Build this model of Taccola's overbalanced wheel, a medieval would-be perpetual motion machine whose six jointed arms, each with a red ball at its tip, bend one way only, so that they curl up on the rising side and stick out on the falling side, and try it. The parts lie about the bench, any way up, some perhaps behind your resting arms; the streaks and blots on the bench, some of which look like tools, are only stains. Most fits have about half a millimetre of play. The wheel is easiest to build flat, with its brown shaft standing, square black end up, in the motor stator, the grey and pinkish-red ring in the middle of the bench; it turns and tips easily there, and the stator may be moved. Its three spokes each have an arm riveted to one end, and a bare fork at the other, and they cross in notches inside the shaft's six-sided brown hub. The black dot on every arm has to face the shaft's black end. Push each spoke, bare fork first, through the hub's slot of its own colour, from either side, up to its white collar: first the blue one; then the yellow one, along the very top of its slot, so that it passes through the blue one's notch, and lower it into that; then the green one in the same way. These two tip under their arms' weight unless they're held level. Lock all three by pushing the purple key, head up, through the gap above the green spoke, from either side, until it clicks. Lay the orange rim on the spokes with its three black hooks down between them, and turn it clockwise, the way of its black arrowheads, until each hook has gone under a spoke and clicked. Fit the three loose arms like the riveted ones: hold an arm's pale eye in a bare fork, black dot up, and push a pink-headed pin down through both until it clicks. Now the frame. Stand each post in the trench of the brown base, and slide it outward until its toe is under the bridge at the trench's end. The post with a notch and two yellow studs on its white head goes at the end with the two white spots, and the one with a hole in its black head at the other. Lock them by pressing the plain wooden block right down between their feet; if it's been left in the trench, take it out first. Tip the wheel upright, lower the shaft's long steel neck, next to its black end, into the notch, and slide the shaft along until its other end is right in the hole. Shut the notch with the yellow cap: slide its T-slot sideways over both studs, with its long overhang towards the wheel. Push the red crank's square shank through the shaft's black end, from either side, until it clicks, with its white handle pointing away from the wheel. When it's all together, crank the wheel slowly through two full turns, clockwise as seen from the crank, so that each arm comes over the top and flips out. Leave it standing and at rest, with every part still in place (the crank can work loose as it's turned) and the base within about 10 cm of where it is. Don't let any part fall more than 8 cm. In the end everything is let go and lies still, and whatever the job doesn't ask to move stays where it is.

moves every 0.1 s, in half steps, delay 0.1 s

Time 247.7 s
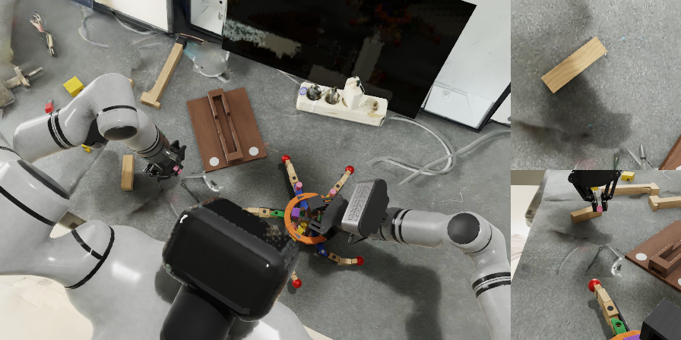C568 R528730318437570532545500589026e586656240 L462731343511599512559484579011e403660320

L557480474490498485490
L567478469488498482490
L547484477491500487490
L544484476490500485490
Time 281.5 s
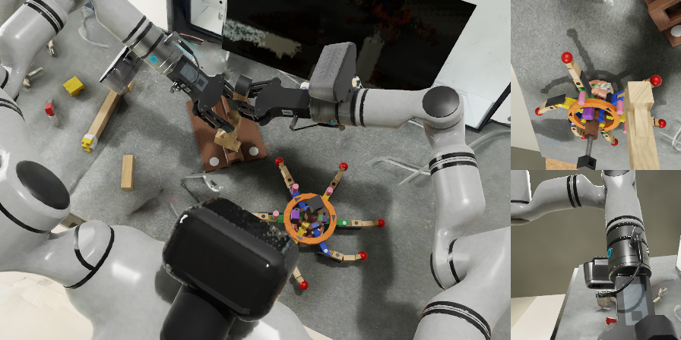C568 R492676354412537530538515591022e568645276 L494690351570560460539515591046e408639339

L507504496500498500460
L504502498500498500460
L500500500500500500467
L500500500500500500479
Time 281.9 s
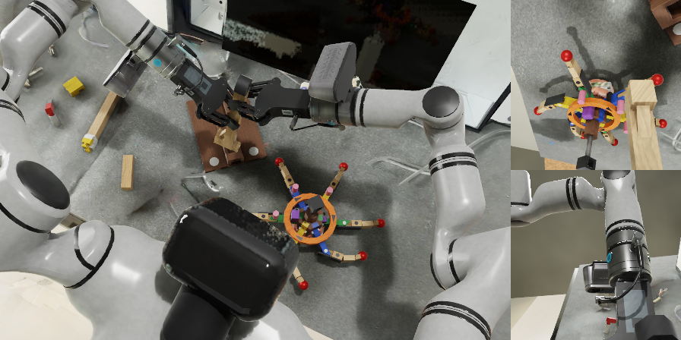C568 R492676354412537530538515591022e568645276 L495691350570560461538515591022e408639339

L500500500500498500479
L500500500500498500479
hold
hold
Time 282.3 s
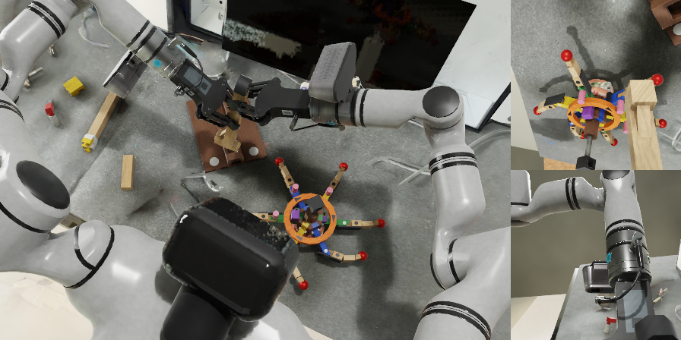C568 R492676354412537530538515591022e568645276 L495691350570560461538515591022e407639338

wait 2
R500500500500502500522
R500500500500502500522
R500500500500500500518
R502504499
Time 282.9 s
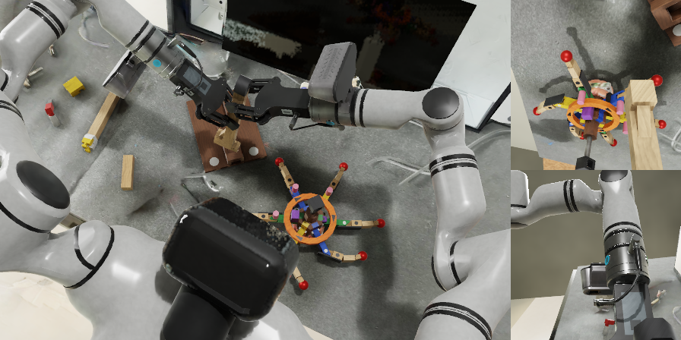C568 R492676354412537531539515591040e569645275 L495691350570560461538515591022e407639338

R526492489
R548478479
R562476476494506501500
R563482473488512502500
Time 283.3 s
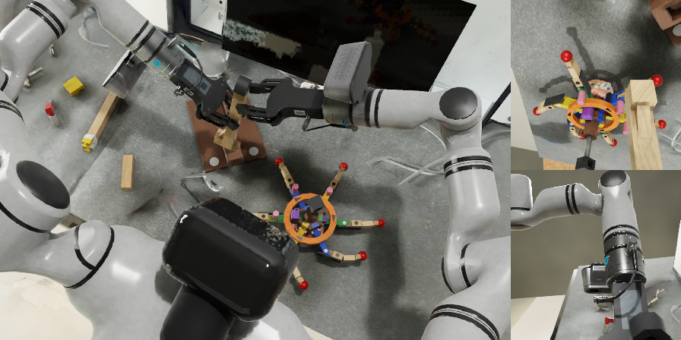C568 R498673352412537531539516591043e572644273 L495691350570560461538515591022e407639338

R564494468486516503500 L499502503497492506490
R567502464487518505500 L498502505496482514490
R563506466487518505500 L497504506497482515490
R563508464488516504500 L494506510499482514490
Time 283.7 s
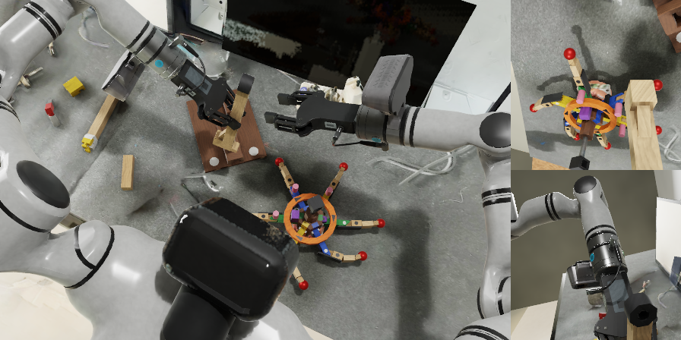C568 R511671345415538537548526584043e582646262 L495691350569563465529520594022e405638338

R562508462490514503500 L496506514499480514490
R564512459488514504500 L494506514499480514490
R563512457488514504500 L493506517501480515490
R561512456488514504500 L493508517503478514490
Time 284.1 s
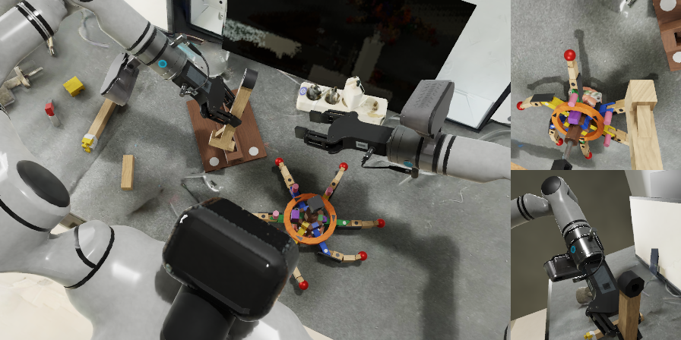C568 R523672338418538543556534576043e588647250 L495692353567570474513524596022e402634337

R561512456489512506500 L494508519503478514490
R561514456491512505500 L491510521503478514490
R561514456491512505500 L493508522505480513490
R558514455489512506500 L493508522505480513490
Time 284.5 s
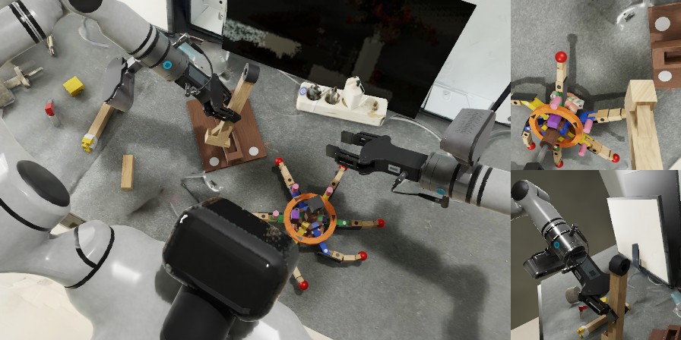C568 R534674331421538548561540569043e591648240 L494694356563576484496524597022e400630336

R558514455489512506500 L493506522507480512490
R560516455489512506500 L494506523507478512490
R561516456489512506500 L494508523507478512490
R558516455489512506500 L495506525508480511490
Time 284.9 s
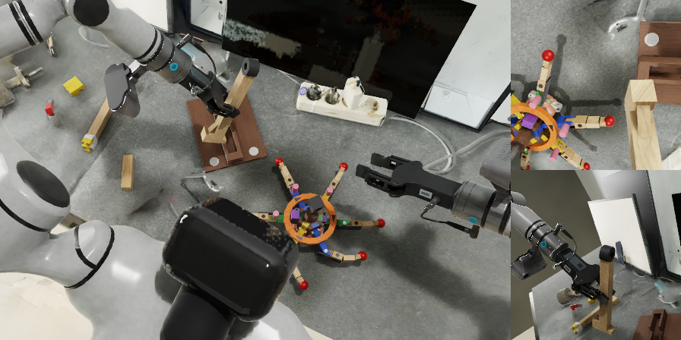C568 R548677322424538553565548559043e593648229 L492696360557582497475521595022e399624337

R558514455490514507500 L495506525510480510490
R558516455490514507500 L495506525510480510490
R558516455489516508500 L496506522510480510490
R558514455488518511500 L497504524512480510490
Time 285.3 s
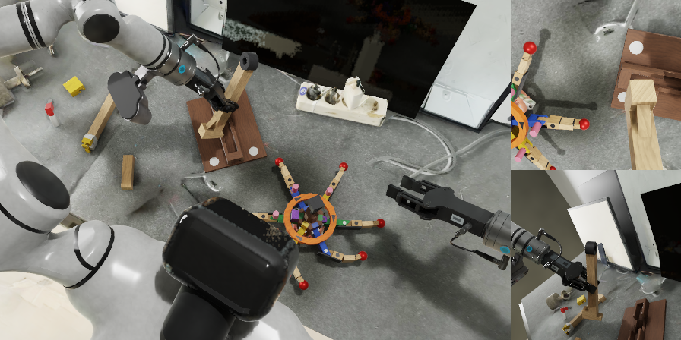C568 R560679313428538558568554549043e593647220 L491698364549586510458514590022e401619338

R553514458488518511500 L497504524512482510490
R543514466484522513500 L495508528513478511490
R535510472483526516500 L495510530516472514490
R518506483491514509500 L498510530518472513490
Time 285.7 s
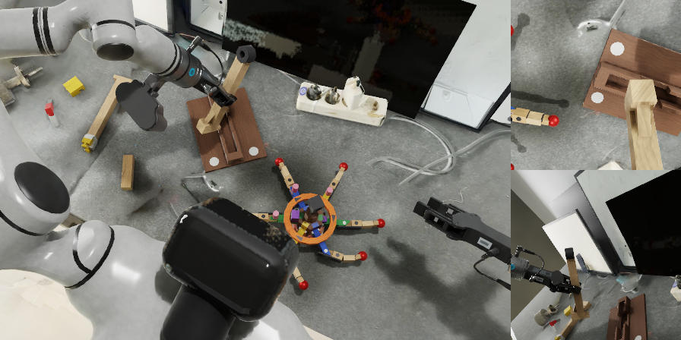C568 R570682306434538565569565533043e592646213 L489700369539589525440503580022e406618341

R504504491 L501508531519474510490
L497512529519470510490
L499512528519470510490
L503512526518472508490
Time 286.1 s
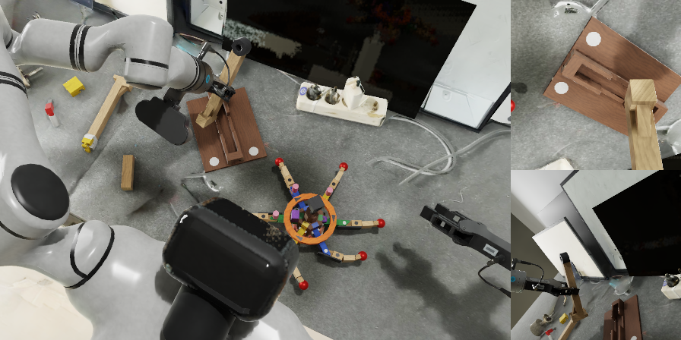C568 R572682305436538567569567528043e591646210 L487702376523587544423488563022e417623346

L502514529520472508490
L501516527521470505490
L502516524521470505490
L500516525520472503490
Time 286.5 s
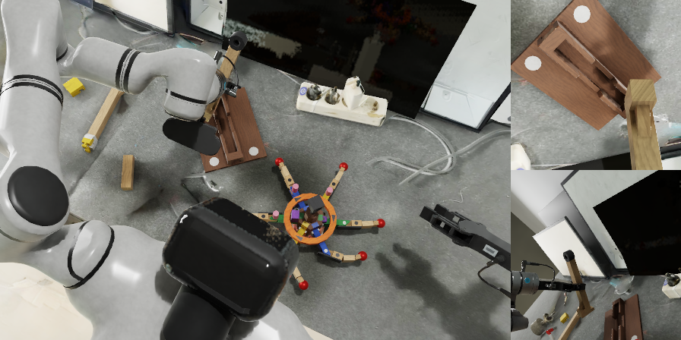C568 R572682305435538566568567529043e591646210 L486705382506580560411477540022e431631349

L500516525521472500490
L497518524522470499490
L501520522522470499490
L501522520521472498490
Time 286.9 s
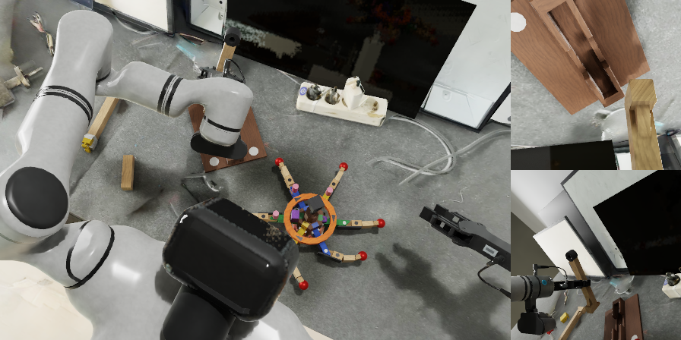C568 R572682304435538566568567529043e591646210 L484709389491570571405473514022e444640346

L500522518522472495490
L500522513523472492490
L501522511522474490490
L503526505522476490490
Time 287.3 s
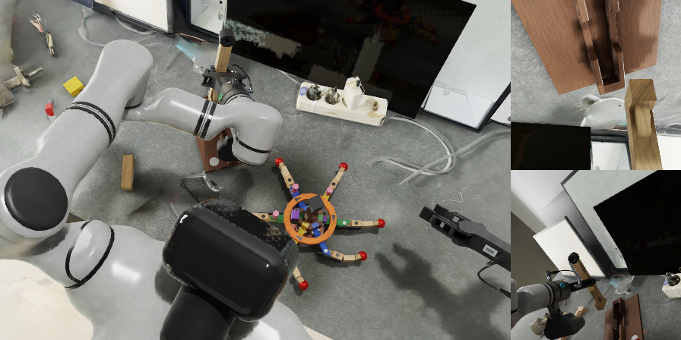C568 R572682304435538566568567529043e591646210 L483713393477558578403478488022e454649341

L504526503523476488490
L508526498512488493490
L507522496
L504516498
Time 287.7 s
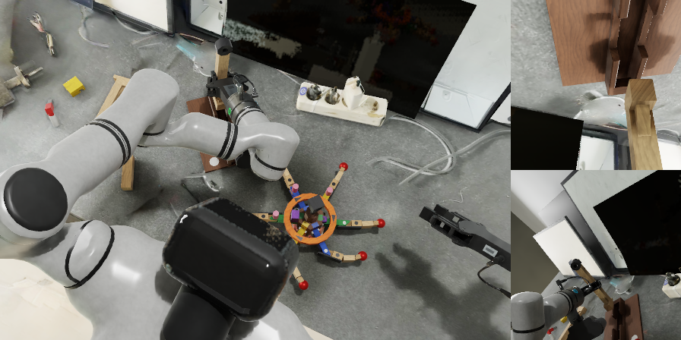C568 R572682304435538566568567529043e591646210 L483718394470550581405486473022e461655334

L502514499
L500514500
L500514500
L500514500
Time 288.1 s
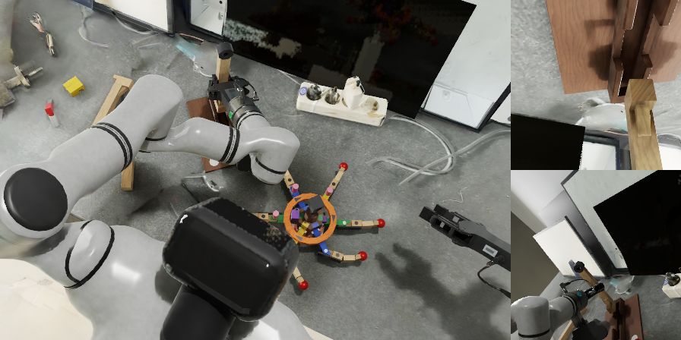C568 R572682304435538566568567529043e591646210 L483721394470550581405486473022e462657332

L500510500
hold
hold
hold
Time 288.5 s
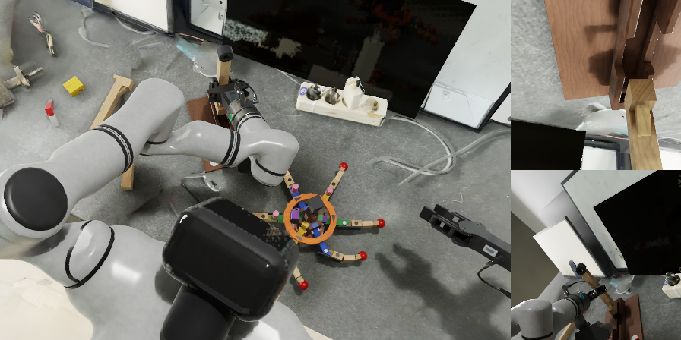C568 R572682304435538566568567529043e591646210 L483723394470550581405486473022e462658331

hold
L500504500
L500510500
L501512497497500499490
L502508499498500496490
L503504501
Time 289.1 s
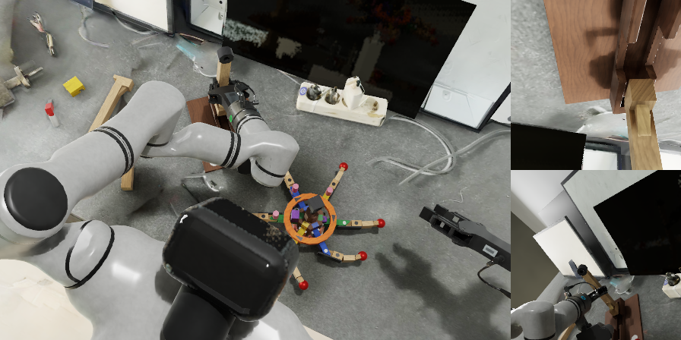C568 R572682304435538566568567529043e591646210 L484724393470551581405486473022e462658331

L496502500502500492490
L490504498504500486490
L493504499502502492490
L493504499502502492490
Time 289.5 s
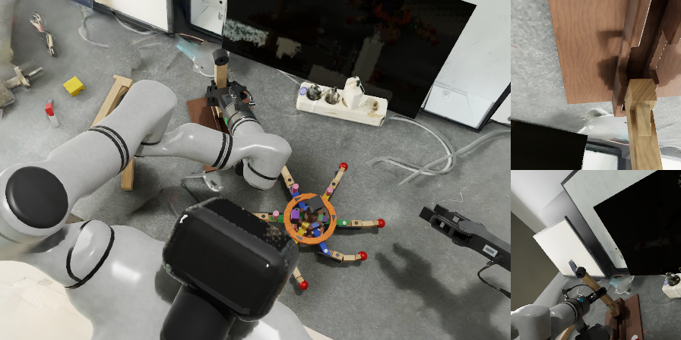C568 R572682304435538566568567529043e591646210 L482725393473551582404492473022e459659332

L491504500505500488490
L494504501502500492490e487496509
L498506501e497494506
L498508501
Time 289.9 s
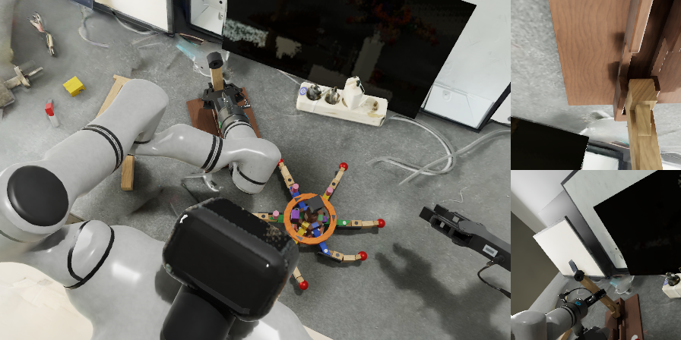C568 R572682304435538566568567529043e591646210 L481727393476551583404499473022e455660333

L498510501
L498512501501500497490
L497512504
L499510503
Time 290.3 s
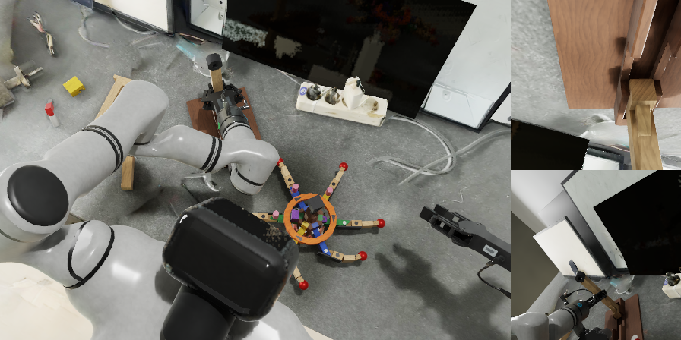C568 R572682304435538566568567529043e591646210 L481729393477551583404500473022e455660332

L498508505
L497506511
L498502508
L497500511
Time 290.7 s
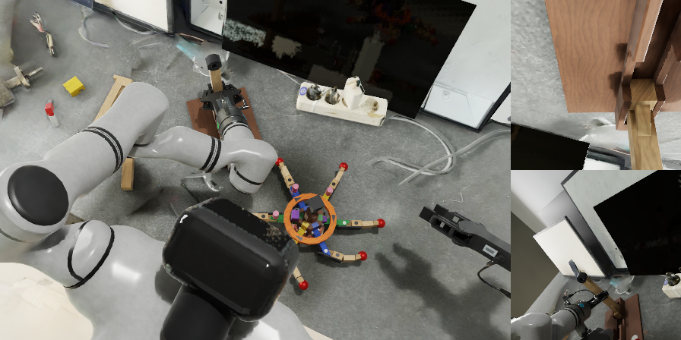C568 R572682304435538566568567529043e591646210 L480730394477551583404500473022e455660332

L496500514
L496500514
L495500512
L496500514
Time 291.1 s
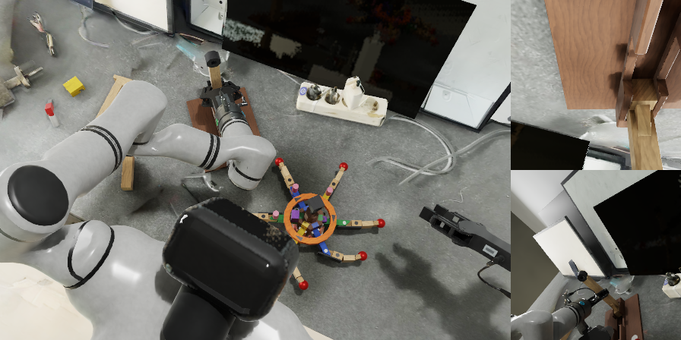C568 R572682304435538566568567529043e591646210 L480730396477551583404500474022e455660333

L496500514
L497500506
L497500504
hold
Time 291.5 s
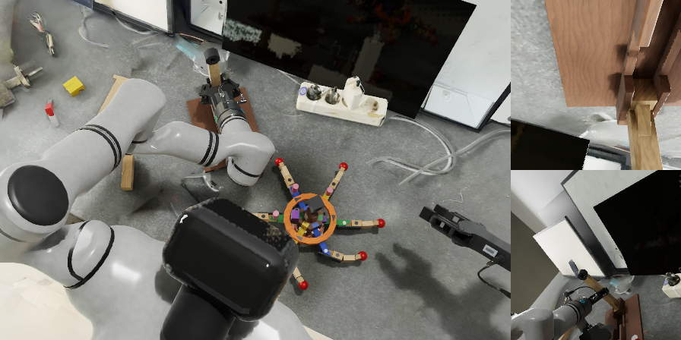C568 R572682304435538566568567529043e591647210 L479730398477551583404500474022e454660333

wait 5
R477504521 L497500504500500500514
R455508540 L497500504500500500514
R443510546 L499500503500500500511
R464506531
R462506531
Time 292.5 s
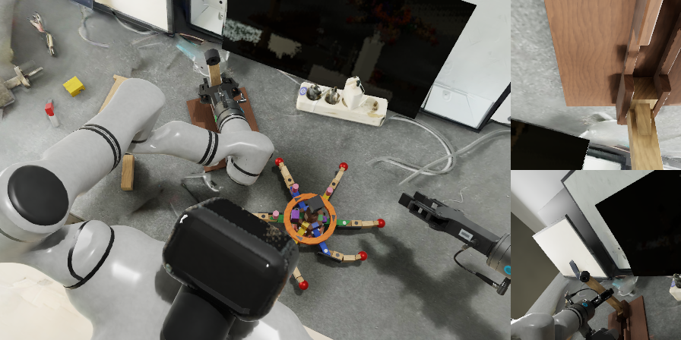C568 R564684311435538566568567529043e590649212 L479730398477551583404500474034e454660333

R455510542
R442508549
R463504533
R462504531 L505490484
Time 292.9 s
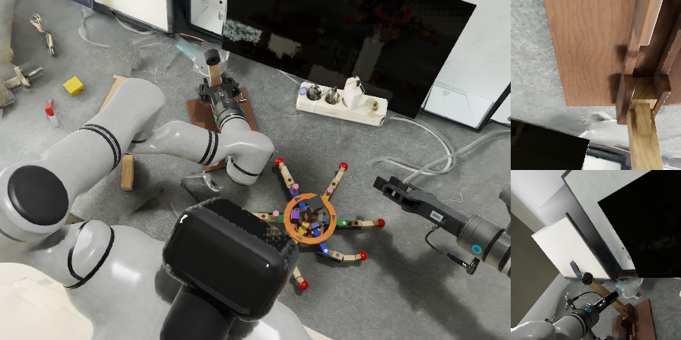C568 R555686319435538566568568528043e589652215 L479730398477551583404500474034e454660333

R455510542 L509480466
R441508547 L512476459
R463502533 L506484474
R463502533 L499492480494506506500
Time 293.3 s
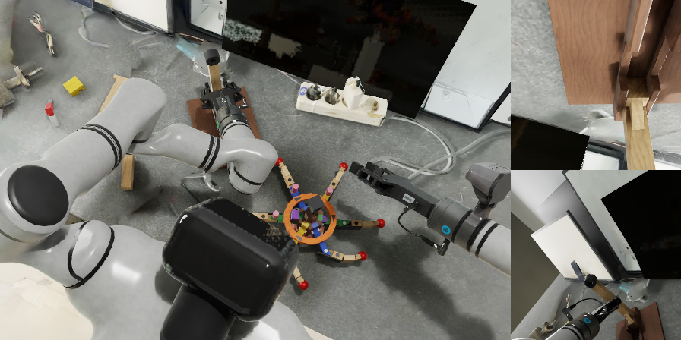C568 R546688327435538566568568528043e588655220 L481727393477551583403500474034e454659334

R455508542 L489494479488512511500
R439508546 L481494481486514512500
R461502532 L484494491490508507500
R461502532 L471498488490510507500
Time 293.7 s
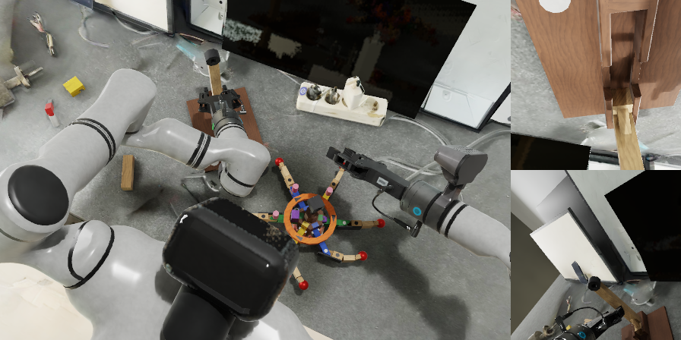C568 R537689334435538566568568528043e587658227 L480725388481556581402492482034e450657336

R455508542 L461500482488514511500
R441506547 L445502482487514514500
R462502534 L463498490492510506500
R463504533 L455502488490510507500
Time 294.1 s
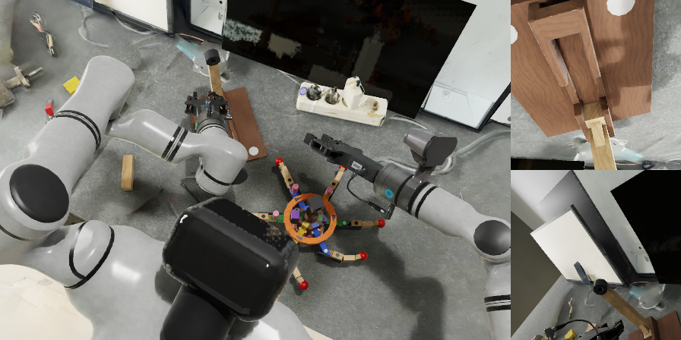C568 R528691342435538566568567529043e584660234 L473726385485561578401485493034e441654340

R456510544 L443506483487514509500e427492503
R442508549 L427508482488516511500e410490498
R461502532 L449504489492508506500
R462502531 L447506490492510506500
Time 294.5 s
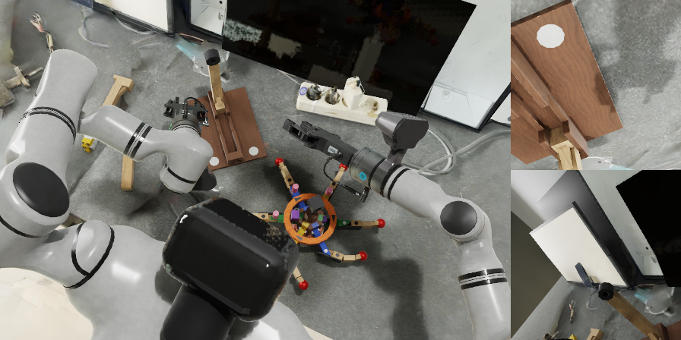C568 R519693350435538566568567529043e581661243 L463727381489567574402479505034e428651340

R456508541 L441508484489516506500
R441506547 L419510484488516511500e406472482
R459502533 L446504493492510506500e429488477
R482500514 L442506490494508506500
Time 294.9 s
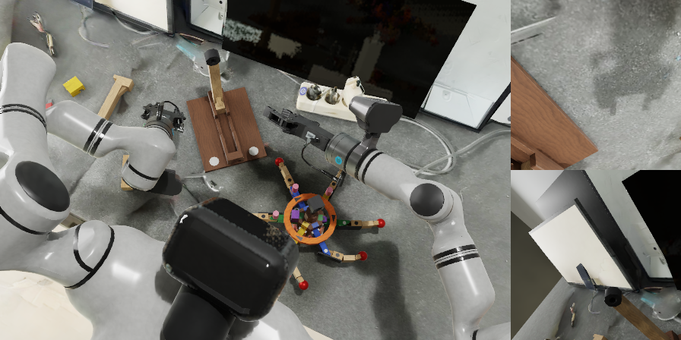C568 R510694358435538566568567529043e577662250 L452728378493572569405474517034e414646339

R500500504 L437510484491514505500
L419510484490516507500
L443504492495512507500e436472466
L446504493493512508500e439474458
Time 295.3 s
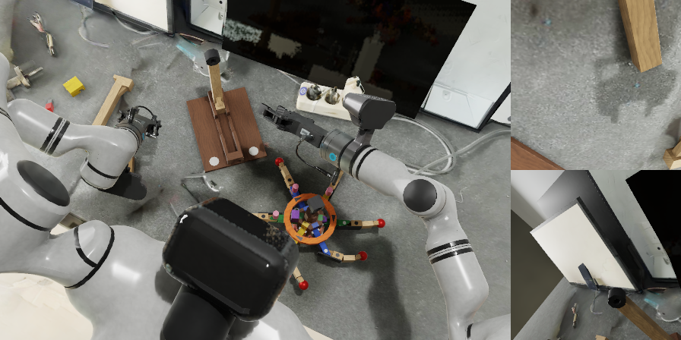C568 R509694359435538566568567529043e576662252 L440730375497575566408472529034e401638335

L439512483488514504500
L418512483490516507500
L441506491495512507500
L442508490492514506500e464460463
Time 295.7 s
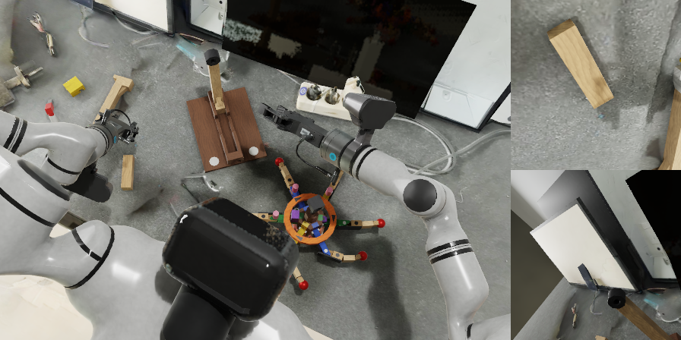C568 R509694359435538566568567529043e576662252 L429733372501579561413471540034e390629327

L440510489489520506500e460452455
L420512486491516509500
L449506489494512506500
L462504493493514504500
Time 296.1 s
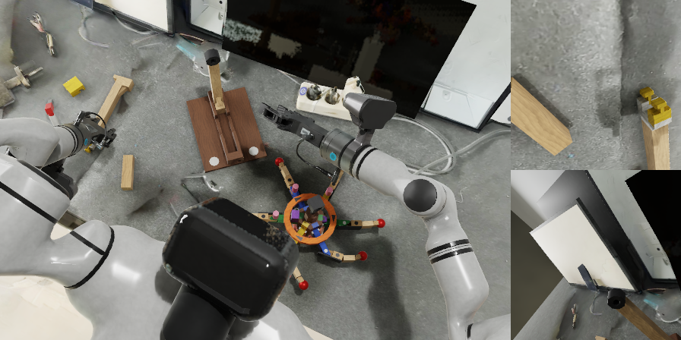C568 R509694359435538566568567529043e576662252 L417735370505583556420470552034e384621321

L465506494493516504500
L460504494496514505500
L473504492495512503500
L477504494496510505500
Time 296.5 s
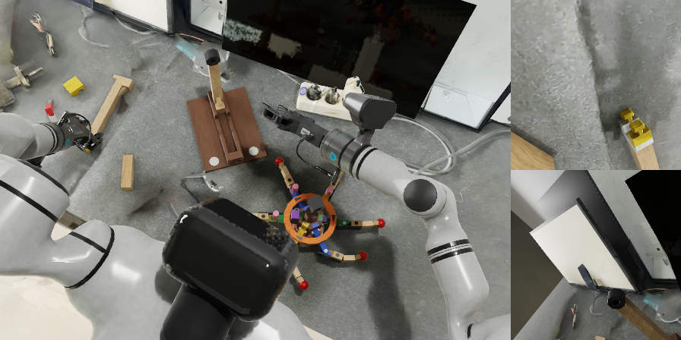C568 R509694359435538566568567529043e576662252 L411736369509586551427471562034e383616318

L483500498497506504500
L486502496496510502500e493494488
L486502496495514503500e492492486
L481504494495514503500
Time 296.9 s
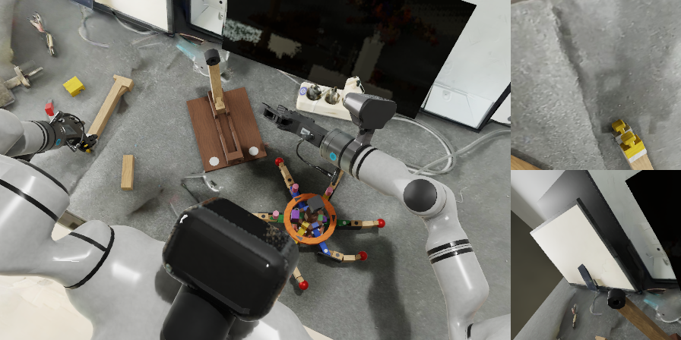C568 R509694359435538566568567529043e576662252 L408736369511587548433471568034e382615317

L484502495495516503500
L486502496495514503500
L493500499504542520500
L497500499511574537500
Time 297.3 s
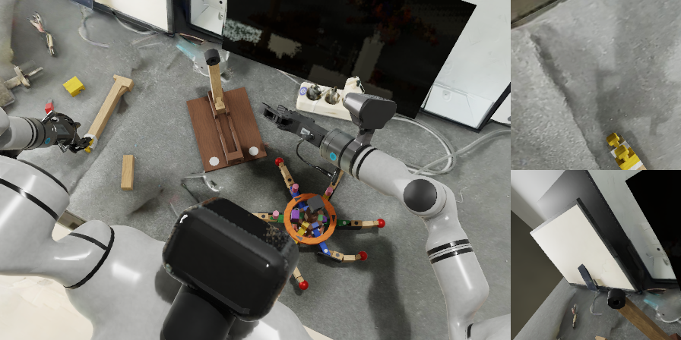C568 R509694359435538566568567529043e576662252 L405737368514589544445470578034e382613315

L502498504513582541500
L504496507515584540500
L505496504515584542500
L501498502514584543500
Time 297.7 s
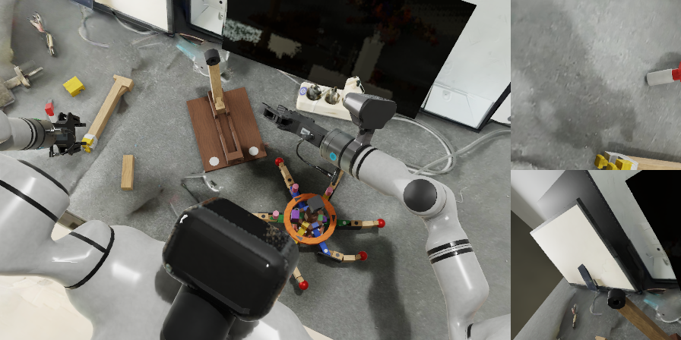C568 R509694359435538566568567529043e576662252 L405737367513589543510455589034e383612318

L506496508513584541500e501498502
L506494511515584540500e496500493
L495500496512576539500
L497502495513582541500
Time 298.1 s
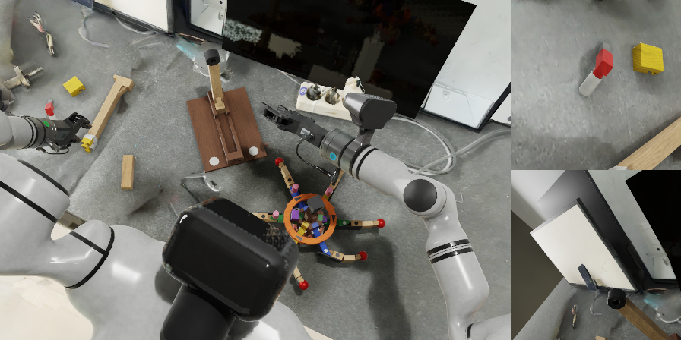C568 R509694359435538566568567529043e576662252 L405737368513589544573461557034e384611320

L506496508515584540500
L503496505515582540500e499500498
L504496507515582540500e494500492
L496502497513578541500
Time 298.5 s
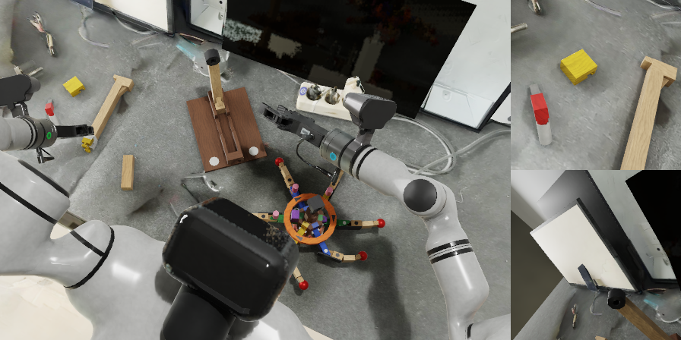C568 R509694359435538566568567529043e576662252 L406737368513588545599487496034e386611322

L499504494505544522500
L506496506502510504500
L500498504
hold
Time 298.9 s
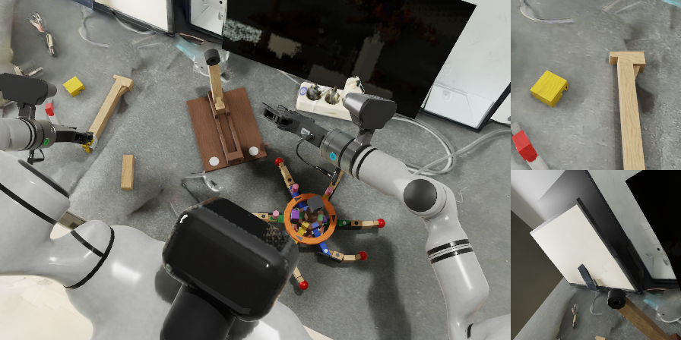C568 R509694359435538566568567529043e576662252 L405737368513588545595501470034e386611323

hold
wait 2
L509512525
L517524552500502500500
L525520546e499532503
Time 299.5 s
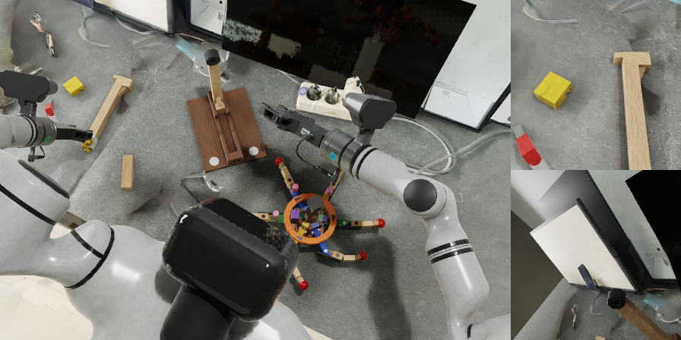C568 R509694359435538566568567529043e576662252 L405738371512589545595502470034e387613324

L524522541e498536501
L515530542495498496500
L519522540
L521522530
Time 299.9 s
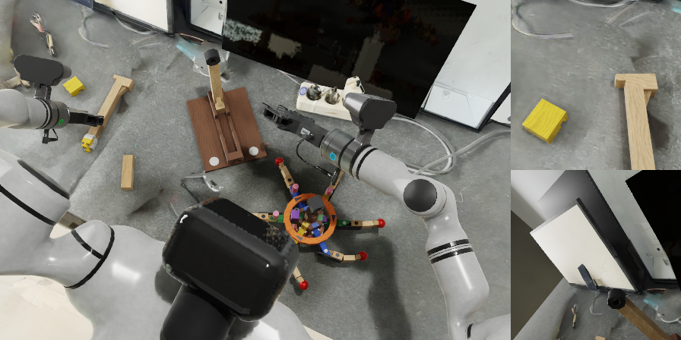C568 R509694359435538566568567529043e576662252 L409743382514588544595501469034e388620325

L519524526
L518520529
L516516521
L512518514
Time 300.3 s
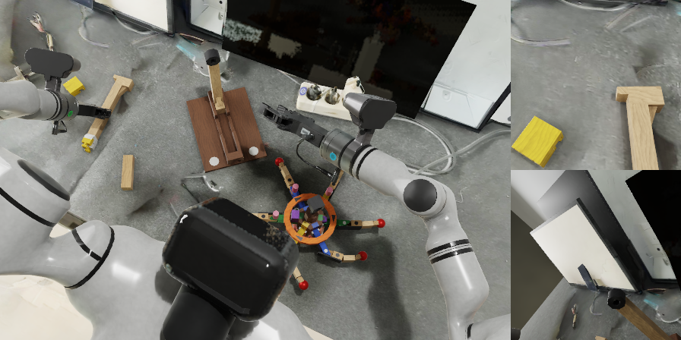C568 R509694359435538566568567529043e576662252 L411747388514589544595501468034e390625328

L509518509
L506516503
L506514503
L506514506
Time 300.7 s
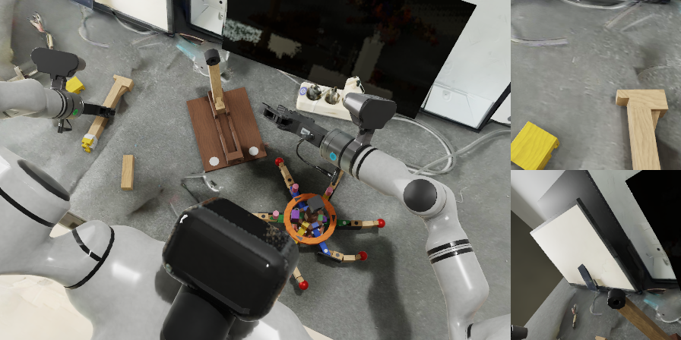C568 R509694359435538566568567529043e576662252 L412749390514589544595500468034e391629329

L505510502
L505508502
L505508504
L505506502500502500466
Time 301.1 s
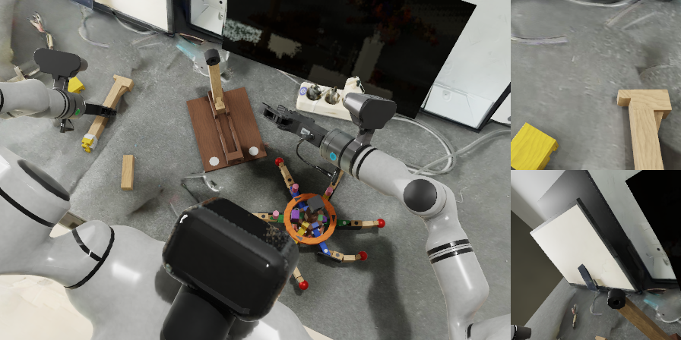C568 R509694359435538566568567529043e576662252 L412751391514589544595500469034e392631328

L505504497500502500466
L502502499502500499479
L502500499501500497481
L502502499499500498481
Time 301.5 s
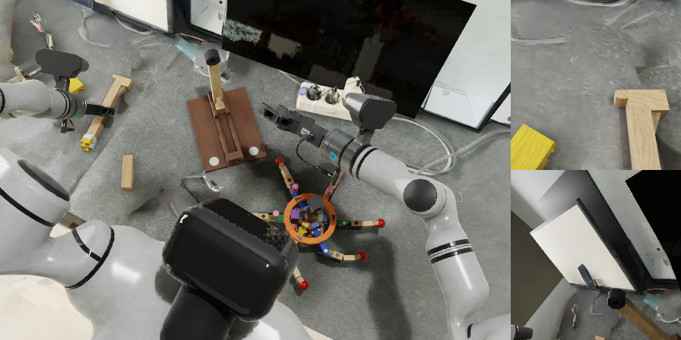C568 R509694359435538566568567529043e576662252 L413752391515588544595500468020e392632328

L499502498498500501481
hold
hold
hold
